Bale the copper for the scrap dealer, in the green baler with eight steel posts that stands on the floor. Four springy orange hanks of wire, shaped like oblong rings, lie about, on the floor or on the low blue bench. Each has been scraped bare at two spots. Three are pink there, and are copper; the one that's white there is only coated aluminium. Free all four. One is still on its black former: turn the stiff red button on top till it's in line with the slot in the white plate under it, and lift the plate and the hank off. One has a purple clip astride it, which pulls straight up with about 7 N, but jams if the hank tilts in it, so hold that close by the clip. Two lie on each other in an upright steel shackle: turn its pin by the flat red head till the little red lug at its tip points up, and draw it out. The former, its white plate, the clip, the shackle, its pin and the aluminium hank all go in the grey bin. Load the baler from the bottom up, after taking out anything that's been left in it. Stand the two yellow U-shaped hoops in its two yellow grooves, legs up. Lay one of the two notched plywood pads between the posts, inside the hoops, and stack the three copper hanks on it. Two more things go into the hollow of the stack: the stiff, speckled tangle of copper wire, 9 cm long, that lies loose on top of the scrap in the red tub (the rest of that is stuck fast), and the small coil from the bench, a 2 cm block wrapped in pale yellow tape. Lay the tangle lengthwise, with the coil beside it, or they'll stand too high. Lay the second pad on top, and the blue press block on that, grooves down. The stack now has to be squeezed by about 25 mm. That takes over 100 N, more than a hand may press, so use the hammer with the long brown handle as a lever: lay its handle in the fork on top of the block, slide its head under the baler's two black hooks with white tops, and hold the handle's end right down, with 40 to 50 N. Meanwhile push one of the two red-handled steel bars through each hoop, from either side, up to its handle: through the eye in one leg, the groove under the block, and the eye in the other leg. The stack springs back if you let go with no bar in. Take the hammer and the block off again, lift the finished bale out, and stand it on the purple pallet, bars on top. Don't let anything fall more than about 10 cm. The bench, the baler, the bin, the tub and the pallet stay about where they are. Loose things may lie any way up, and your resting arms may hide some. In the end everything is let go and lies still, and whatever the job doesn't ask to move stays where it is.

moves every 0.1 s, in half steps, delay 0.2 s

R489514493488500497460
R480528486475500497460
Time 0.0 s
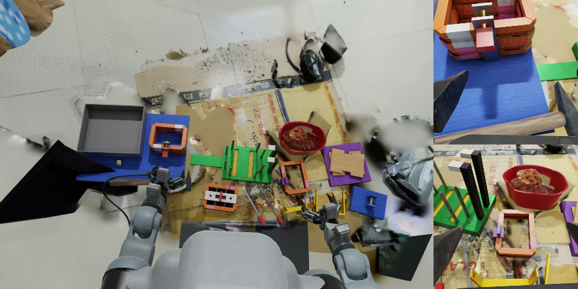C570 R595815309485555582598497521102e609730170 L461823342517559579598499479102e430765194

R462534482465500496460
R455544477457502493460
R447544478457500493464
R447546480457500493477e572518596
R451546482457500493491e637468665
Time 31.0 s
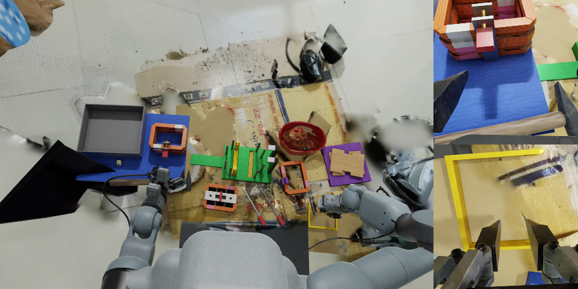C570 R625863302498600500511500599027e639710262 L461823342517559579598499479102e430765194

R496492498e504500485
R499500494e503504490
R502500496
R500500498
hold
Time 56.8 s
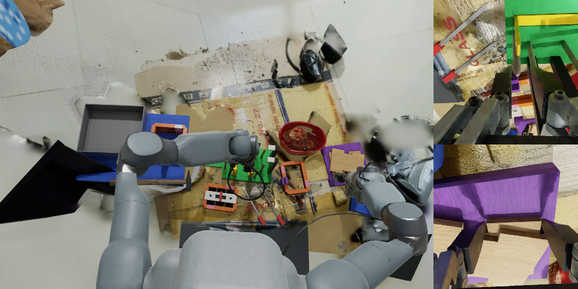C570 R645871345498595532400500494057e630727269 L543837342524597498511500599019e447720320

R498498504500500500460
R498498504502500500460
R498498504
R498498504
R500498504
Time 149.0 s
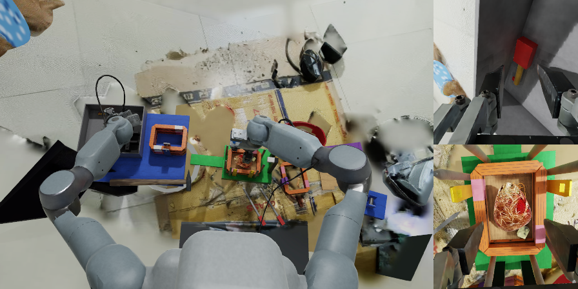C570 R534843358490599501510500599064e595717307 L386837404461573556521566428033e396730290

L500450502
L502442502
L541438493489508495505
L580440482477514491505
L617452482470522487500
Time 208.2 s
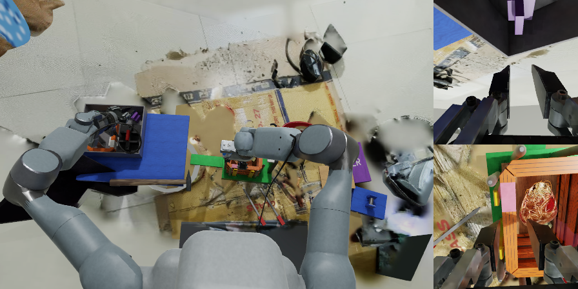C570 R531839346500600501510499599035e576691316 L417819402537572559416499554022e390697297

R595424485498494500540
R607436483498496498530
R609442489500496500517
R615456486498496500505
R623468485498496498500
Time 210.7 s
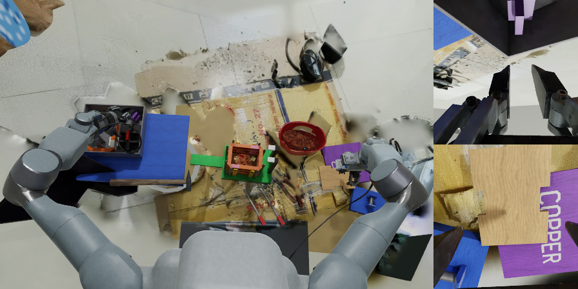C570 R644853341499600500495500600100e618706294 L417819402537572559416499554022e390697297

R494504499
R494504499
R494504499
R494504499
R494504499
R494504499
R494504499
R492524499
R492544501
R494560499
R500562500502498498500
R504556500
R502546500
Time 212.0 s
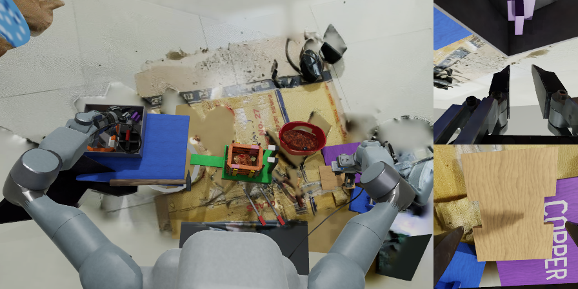C570 R642860341499600500495500600100e615713294 L417819402537572559416499554022e390697297

R504530502
R504518502
R504514502
R500514500
R498508500500500500460
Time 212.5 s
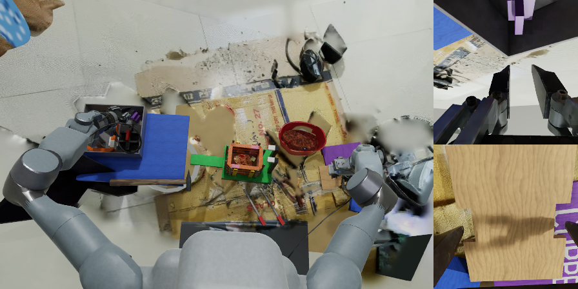C570 R642870341500600501494499600100e610726293 L417819402537572559416499554022e390697297

R500502500500500500460
R498500500500500500460
R498502500500500500460
R498500500500500500460
R500500500500500500460
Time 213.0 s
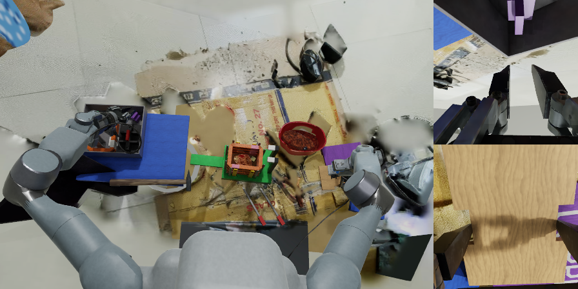C570 R642872341500600501494499600084e609728293 L417819402537572559416499554022e390697297

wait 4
R500488500
R500476500
R502464500
R500458498
R486426504
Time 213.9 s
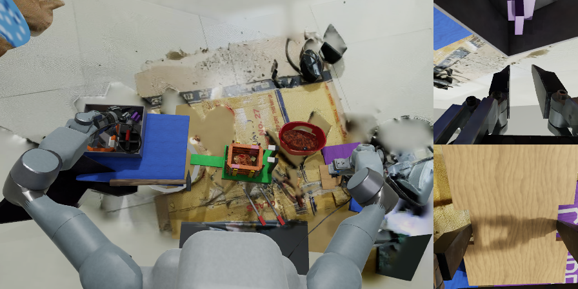C570 R642870341500600501494499600084e610725293 L417819402537572559416499554022e390697297

R475396511
R456380523500502502490
R440384521e534394482
R436384524498500504490e531406474
R431384530501502506490
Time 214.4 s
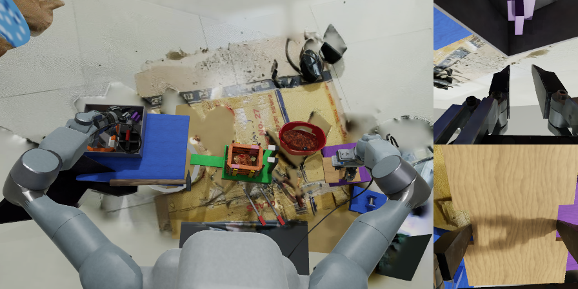C570 R638846344501600501495500600084e618699295 L417819402537572559416499554022e390697297

R425388533
R418394526500502502490
R397422510500504502490
R380444504e499466492
R362472492498500502490e494488503
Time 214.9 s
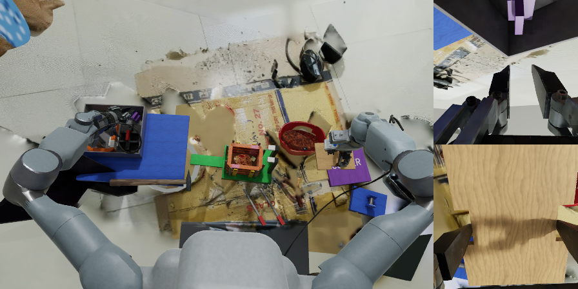C570 R621819351500600501498499600084e621679291 L417819402537572559416499554022e390697297

R360490491500504502490
R357500487
R361504482498502502490
R363506486e466520534
R366508488500502502490e460524539
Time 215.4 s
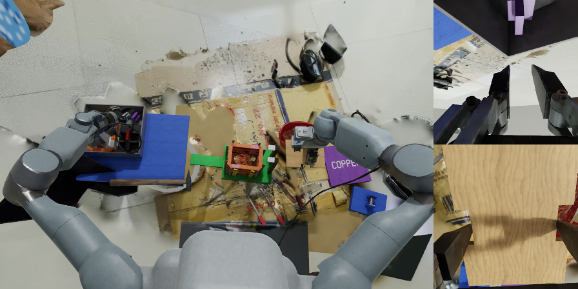C570 R591813350500600501502499600084e618674293 L417819402537572559416499554022e390697297

R362512490500504502490
R366512492
R366514494498502502490
R369514496
R374524505500504500490e403520548
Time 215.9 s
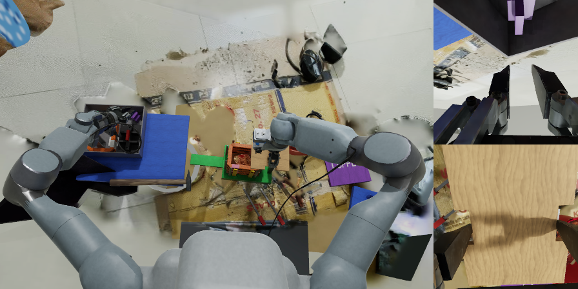C570 R554816348499600501506499600084e603680305 L417819402537572559416499554022e390697297

R374532509500506500490e381510549
R452560534
R523586556
R559574551502504496490
R544546533
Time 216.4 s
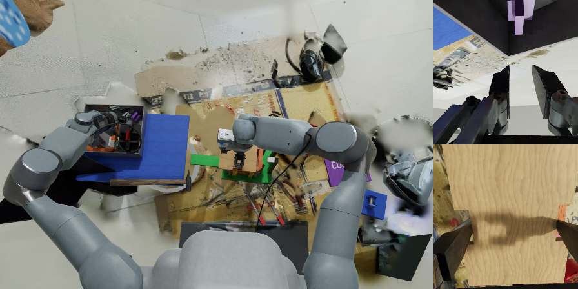C570 R528826351497600500508500600084e582687315 L417819402537572559416499554022e390697297

R524520517
R511508505e492498503
Re492494503
hold
R502498504
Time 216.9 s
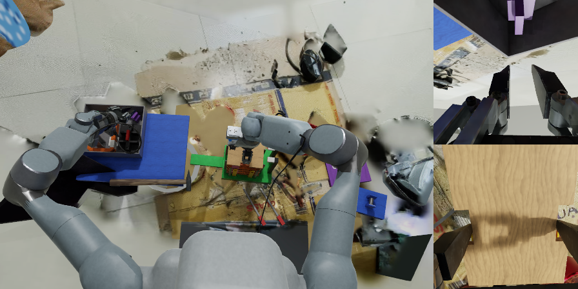C570 R535835357498600500510500599084e580694316 L417819402537572559416499554022e390697297

hold
hold
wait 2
R502512500
R502526500
R502536498500500500490
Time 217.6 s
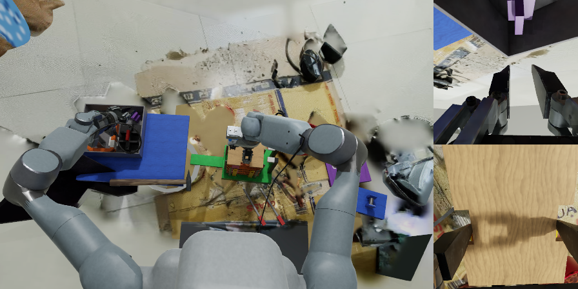C570 R535835357498600501510500600084e580694316 L417819402537572559416499554022e390697297

R502536498
R504530498502500502490
R504524498
R504520498
R502518500
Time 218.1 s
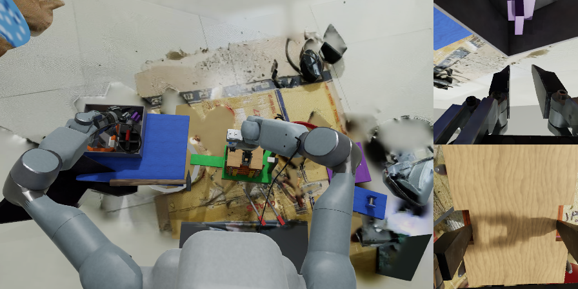C570 R535842357498600501510499600084e579699316 L417819402537572559416499554022e390697297

R500512500
R500504500
hold
hold
R500502500500500500515
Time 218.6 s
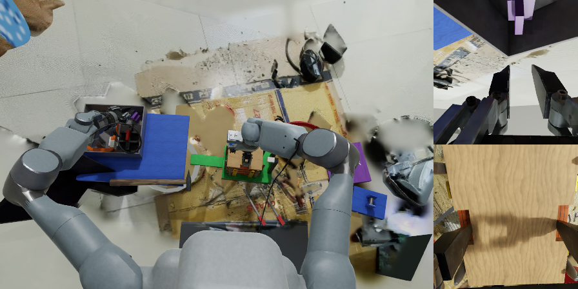C570 R535844357497600501510499599084e578701316 L417819402537572559416499554022e390697297

R500502500500500500515
R502502500500500500513
R500502498
R500472496
R502442496
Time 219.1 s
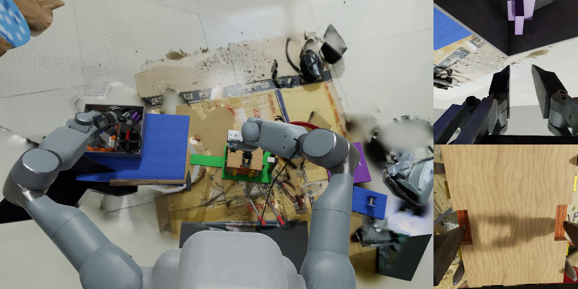C570 R536844357497600502510499599097e578701316 L417819402537572559416499554022e390697297

R508408485500502498474
R514390466498502498474
R534400448498502498482
R555414435498502496500
R587458433497502494500e551428468
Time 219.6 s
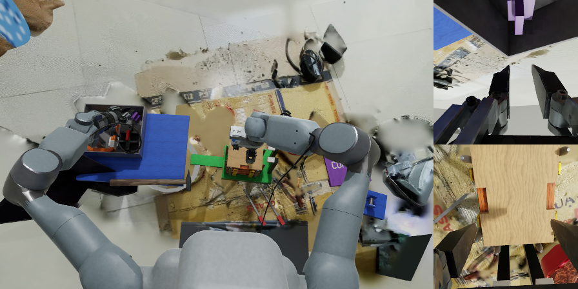C570 R539825354499600502512498599075e586686314 L417819402537572559416499554022e390697297

R606492443497504494500e541446471
R627510447495506491500
R625510451495506493500
R619510453497506492500
R619512453497506492500e533476472
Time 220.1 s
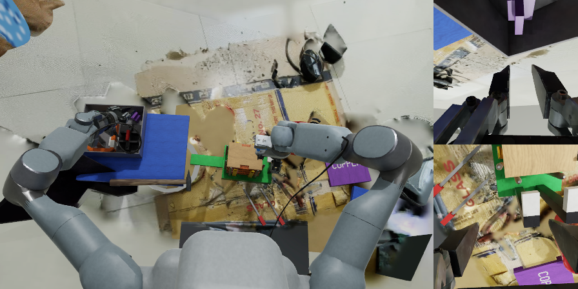C570 R564818341505600500515499599073e600672306 L417819402537572559416499554022e390697297

R617514454497506492500e525478475
R623512453497506490500
R623518453497506490500
R619522453497508492500
R618532462497508492500
